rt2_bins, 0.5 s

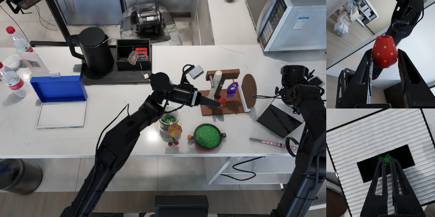R 450 -464 167, 36 -53 -77, -86 -51 -5, 7. L 354 -135 308, -33 -94 9, -48 25 84, 29. Camera 2 28 918, 48 1 -88, 1 -100 0

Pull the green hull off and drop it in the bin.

0 128 128 129 128 128 128 241 128 128 128 128 128 128 190
